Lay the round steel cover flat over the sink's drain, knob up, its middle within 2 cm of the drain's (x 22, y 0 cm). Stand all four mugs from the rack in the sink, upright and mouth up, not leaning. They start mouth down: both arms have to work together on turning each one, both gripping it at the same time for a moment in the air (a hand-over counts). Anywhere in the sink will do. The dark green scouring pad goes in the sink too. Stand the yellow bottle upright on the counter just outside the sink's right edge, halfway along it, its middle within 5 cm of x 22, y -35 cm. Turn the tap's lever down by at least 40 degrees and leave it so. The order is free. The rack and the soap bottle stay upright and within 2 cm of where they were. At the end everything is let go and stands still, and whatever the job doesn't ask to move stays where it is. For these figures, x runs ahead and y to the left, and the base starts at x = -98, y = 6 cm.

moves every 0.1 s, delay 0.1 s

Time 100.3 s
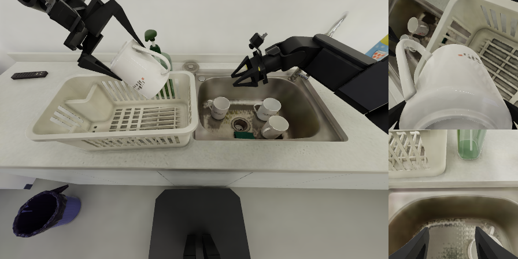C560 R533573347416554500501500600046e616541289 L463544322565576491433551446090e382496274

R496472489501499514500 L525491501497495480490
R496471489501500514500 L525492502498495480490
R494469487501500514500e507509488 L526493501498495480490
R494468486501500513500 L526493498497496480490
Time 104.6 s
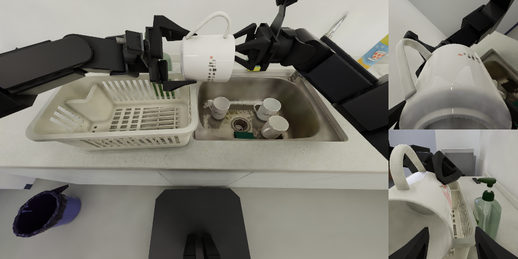C560 R517539333400500500500500600046e617551283 L500540321600501501499572431090e386527282

R489504498
R489504498
R492504499
R495504499
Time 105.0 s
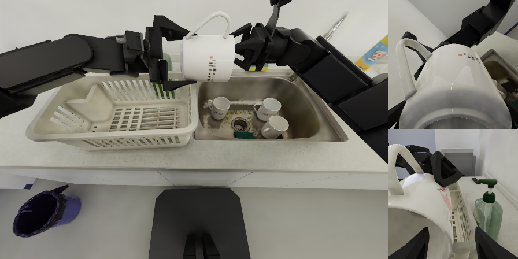C560 R514539333400500500500500600046e616552284 L500540321600501501499572431090e386527282

R497504500501499498460
R497504500501499498460
R497504500500499499467
R497503500500500499488
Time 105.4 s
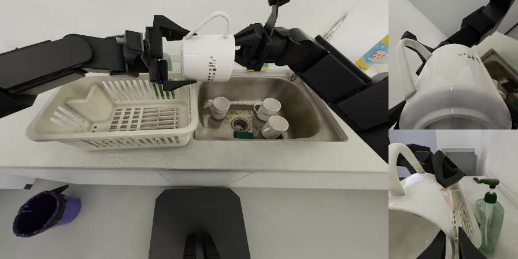C560 R513539333400501499499499600010e616552284 L500540321600501501500572431090e386527282

R497503500500500499492
R498503500500500500492
R498503500499500500492
R498503499
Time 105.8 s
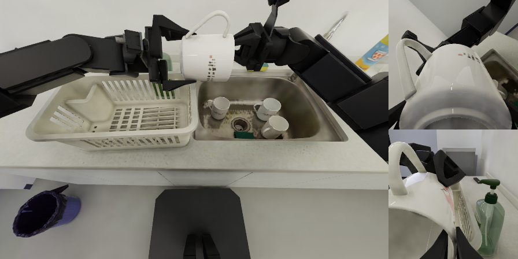C560 R513539333400501499499499600008e615551284 L500540321600501501500572430090e386527282

R498503499
R499503500
hold
R499502499
R499502499
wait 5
R515504501499500496492 L501500500500501500514
R529506502499500493492 L501500500500501500511
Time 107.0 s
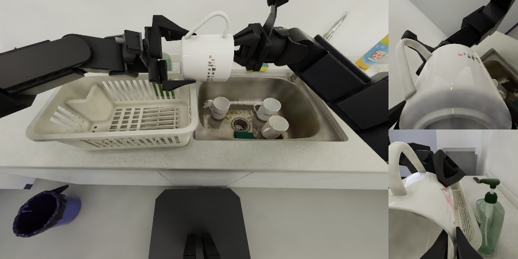C560 R513540333400502498498500600008e616551284 L499540321600502501499572430090e386527282

R528504504500502494492 L501500501500500499510
R528499507501505489494 L485500509498496501500
R523498505500504484494 L471499512496495502500
R522492503501503483494 L472498515493490504500
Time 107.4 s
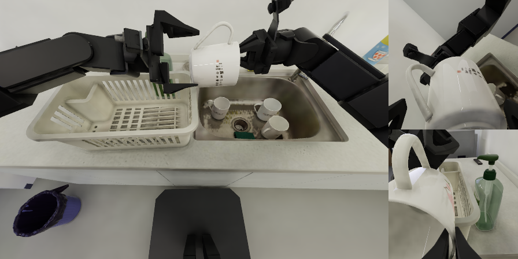C560 R520547334402519499500505600006e619546283 L500538319600500498498571430100e386527282

R521487504502503484494 L480502516490487506500
R520490504501503484494 L490502509489489506492
R519492503501503484494 L492500507489490505493
R519493504501503484494 L492500505489490505494
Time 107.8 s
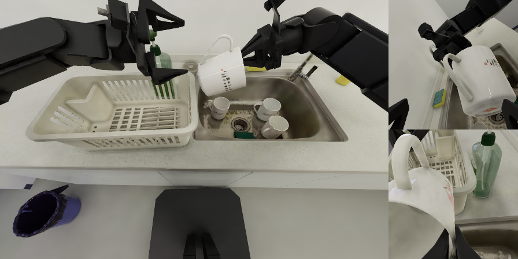C560 R526550335411546501505507600006e623535284 L494535326599507514507562421094e382523278

R518492504501503484494 L493501507489489505500
R516493505501504484494 L493500507489490506495
R515494504501504485494 L494501506489491505500
R515504505501503486494 L494501507490491505495
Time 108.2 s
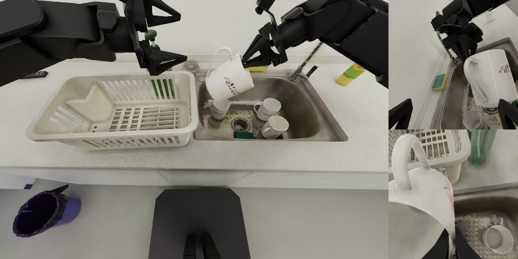C560 R531554336428569502511508599006e623528285 L492532330595515527516550415087e381519277

R515515506501502487494 L494504505489491505500
R513515508502502490494e499504501 L495504504493494504500
R510516509501503491494e497506503 L495504502493495504500
R505520511501503491494 L495505505490493504500e499501499
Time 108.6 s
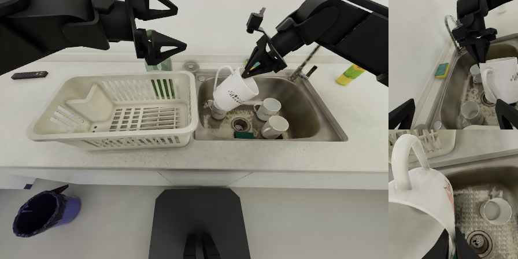C560 R537563337444583502515508599006e622526287 L491530333590523536524541412083e381516277

R505521509501502491494 L496503504493494504500e500501500
R506524508500503490494 L497502504493494502494
R508527510500503488494 L499504503491493503494
R506525509501502490494 L500501502493494503500
